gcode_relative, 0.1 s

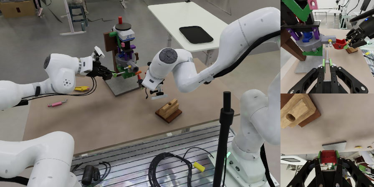R 402 -40 141, 53 6 -85, -5 100 4, 55. L 492 120 190, 19 -84 -51, -98 -22 0, 19. Camera -397 231 834, 72 -21 -66, -28 -96 0

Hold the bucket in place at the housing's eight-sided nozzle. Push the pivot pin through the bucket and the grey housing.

T1 G91 G1 X0.4 Y5.9 Z3.1 A-0.2 B-0.7 C1.9 S15.2
T2 G91 G1 X0.0 Y0.0 Z0.0 A0.0 B0.0 C0.0 S0.0
